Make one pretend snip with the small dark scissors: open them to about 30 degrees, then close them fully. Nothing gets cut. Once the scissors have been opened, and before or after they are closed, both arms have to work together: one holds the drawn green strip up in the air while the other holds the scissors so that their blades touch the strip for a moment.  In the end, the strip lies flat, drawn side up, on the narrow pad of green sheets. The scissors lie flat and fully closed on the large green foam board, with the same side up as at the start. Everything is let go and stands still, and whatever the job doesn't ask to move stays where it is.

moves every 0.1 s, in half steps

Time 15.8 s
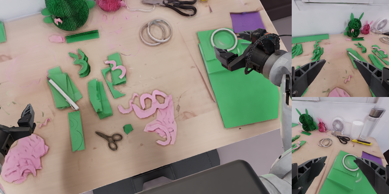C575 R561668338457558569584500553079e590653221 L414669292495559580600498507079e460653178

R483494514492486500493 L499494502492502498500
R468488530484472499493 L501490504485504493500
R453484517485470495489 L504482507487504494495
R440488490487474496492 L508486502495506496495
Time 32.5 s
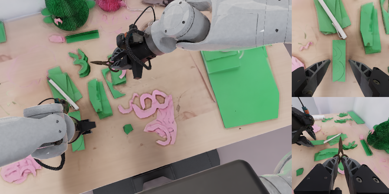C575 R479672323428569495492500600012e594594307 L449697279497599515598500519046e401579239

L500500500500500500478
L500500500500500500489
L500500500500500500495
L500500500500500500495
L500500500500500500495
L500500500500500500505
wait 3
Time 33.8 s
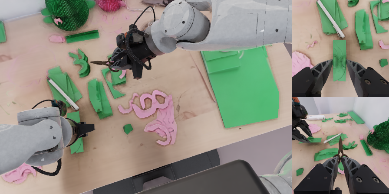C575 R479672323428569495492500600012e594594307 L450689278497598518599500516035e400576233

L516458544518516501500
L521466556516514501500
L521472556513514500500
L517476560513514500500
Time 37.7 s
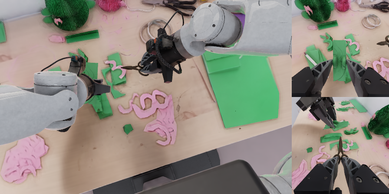C575 R502675321437577495491499600012e609592298 L462678311504591542600498494035e406572247

R572496490499502496490 L503508490494492498500
R572498490500502494490 L502508492494490500500
R571496492500502492490 L502508492494490500500
R571496494500500492490 L502508494496492501500
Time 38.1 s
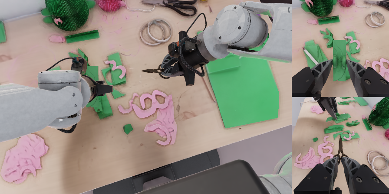C575 R517676319441581495492500600012e619591288 L463680309502592538600498501035e407573249

R571498494500500494490 L502508492494492500500
R571500494502502494490 L502508492494492500500
R571500494502502494490 L502508494494490500500
R569500492500500494490 L500510492494490500500e514492517
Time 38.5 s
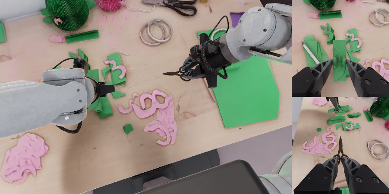C575 R532676317445584495492500600012e626591278 L464682307500594534600497508035e409574251

R571502494500500494490 L501510496496492501500e516490517
R571504494502502494490 L497510495494492500500
R571504494502502492490 L499510496494490500500
R569504492500502492490 L499510496494490500500
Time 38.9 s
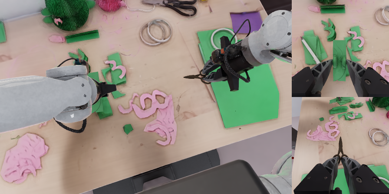C575 R547678315450587496492500600012e631592267 L464684306498596529599497515035e411573255

R567506493502502494490 L501510496494492500500
R569508494502502494490 L499510496494492500500e516494517
R571510492500502494490 L501512496494490500500e516492517
R571512492500502494490e509486465 L496510499495490503500
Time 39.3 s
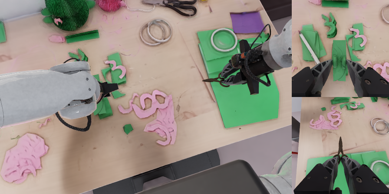C575 R561680314454589497492499600012e633592257 L465686305497597525598498522035e413573257

R571516492500502492490e507482471 L496510499496492501500
R575522487498500491490 L499512498494492500500
R571524488498502493490 L499512498494490500500
R563524492500502492490 L501510498494492500500
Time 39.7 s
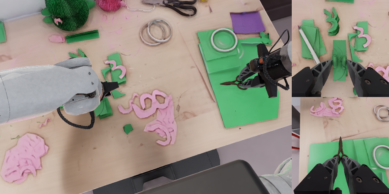C575 R575684313459591497492499600012e634590252 L465688305495598520596499528035e415575259

R551522490500502494490 L499510498496494501500
R540516491499502496490 L498508499496496501500
R528512496 L498506499
R518514497499500496490 L498504499498496499500
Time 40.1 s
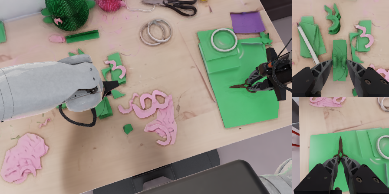C575 R582687311462592498492499600012e635589250 L465690304495598518595499531035e415576261

R514518496 L499504498496494499500
R511516497
R511514497499500498490 L498502501498498501500
R509512498
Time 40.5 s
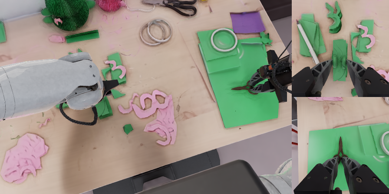C575 R585690311463593497492500600012e634589251 L465690304495599516594499534035e416576261

R506510500501500496490 L498502499498498501500
R506508500
R503508497 L500502500498496499500
R505508497 L501504498
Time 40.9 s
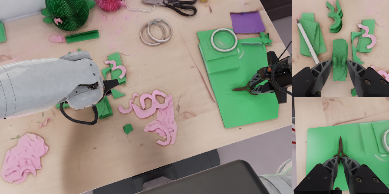C575 R586692311464593498492499600012e634589251 L465691304495599515594500535035e416576261

R505506497499500498490
R502502499
hold
hold
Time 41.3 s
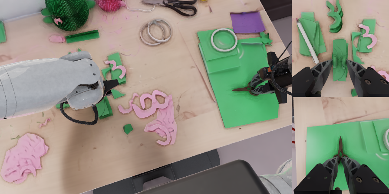C575 R586692311465594497492500600012e634589251 L465691304495599514593500536035e416577261

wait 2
R500504500 L500504500
R500508500 L500508500
R500510500 L500510500
R502510501 L500510500
R502508501 L498512499
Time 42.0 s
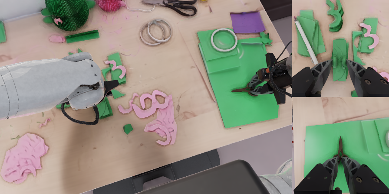C575 R586694311466594497492500600012e634590252 L465693304495599514593500536035e416578262

R502506501 L500510500
R500506500 L500506500
R500506500 L500506500
R500506500 L500506500
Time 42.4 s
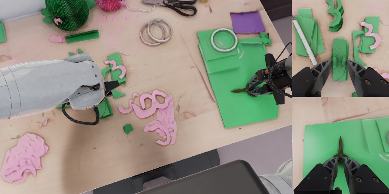C575 R586695311466594497492500600012e634590253 L465694304495599514593500536035e416579263

R502506501 L500508500
R500500500 L500500500
L500500500
hold
hold
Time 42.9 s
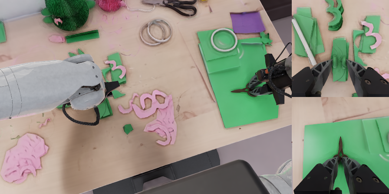C575 R586695311466594497492500600012e634590253 L465695304495599514593500536035e417579263

R500500500500500500514 L500500500500500500514
R500500500500500500506 L500500500500500500513
L500500500500500500508
hold
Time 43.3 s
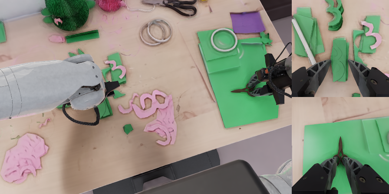C575 R586695311466594497492500600018e634590253 L465695304495599514593500536047e417579263

hold
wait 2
R502490501 L500488500
R504478499 L500476500
R510444503 L501444496
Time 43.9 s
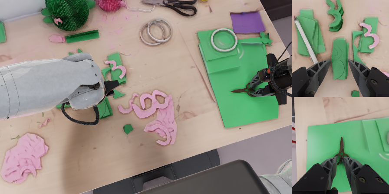C575 R587692310466594496492501600018e634589251 L465691304494599514593500536047e416577261

R514418508 L504416495
R515406513504500501540 L504402499502502499532
R515404511504500501540 L502400499502502501532e472478456
R507440511504500501540 L502440501502500501518e479498473
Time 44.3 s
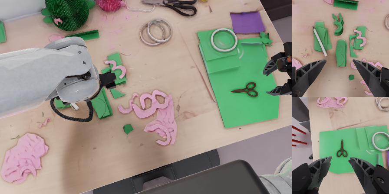C575 R590675310466594496491501600057e635588243 L465673303494599514593501536076e412570255

R501480511504500501527e499488496 L508482502
R498496501502500501514e499490502
hold
hold
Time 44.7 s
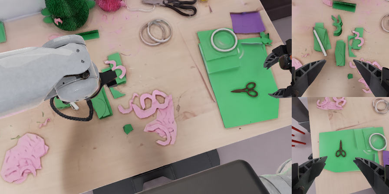C575 R590674311465594497492500600077e635587242 L465672303494599514593500536078e412570254

hold
hold
hold
hold
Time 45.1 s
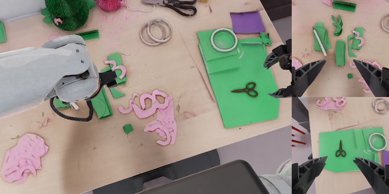C575 R590674311465594497491500600077e635587242 L465672303494599514593500536078e411570254

hold
hold
hold
hold
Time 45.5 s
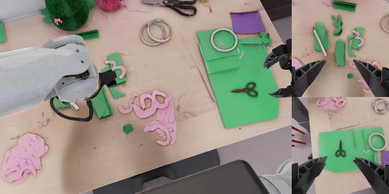C575 R590673311465594497491500600077e635587242 L465672302494599514593500536078e411570254

hold
hold
hold
hold
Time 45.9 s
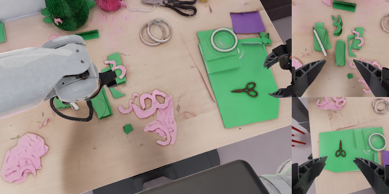C575 R590673311465594497491500600077e635587242 L465672302494599514593500536078e411570254

done
